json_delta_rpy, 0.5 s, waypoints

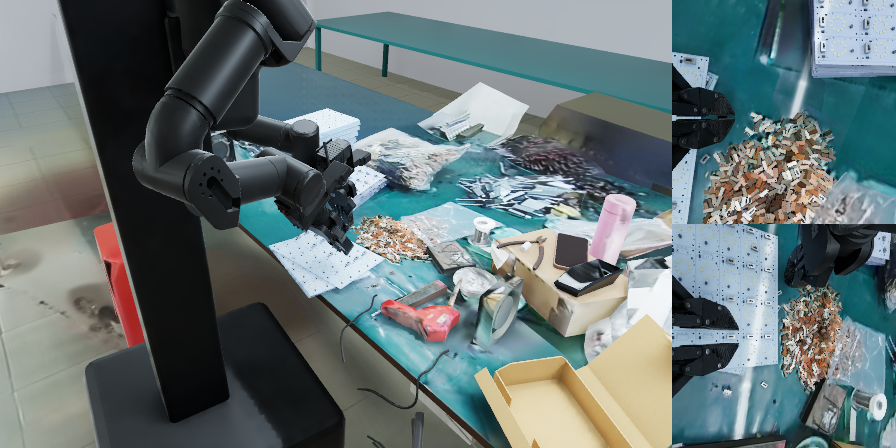R 192 -152 76, 55 17 -82, 30 -95 1, 17. L 276 2 26, 19 9 -98, 41 -91 0, 6. Camera -310 -1006 751, 41 75 -52, 88 -48 0

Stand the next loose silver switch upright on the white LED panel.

{"right": {"position": {"x": -0.1, "y": 0.0, "z": -0.1}, "rotation": {"roll": 0.0, "pitch": -0.1, "yaw": 0.0}}, "left": {"position": {"x": 0.2, "y": -1.3, "z": 22.5}, "rotation": {"roll": -0.2, "pitch": 0.0, "yaw": 0.0}, "grip": 0.01}}
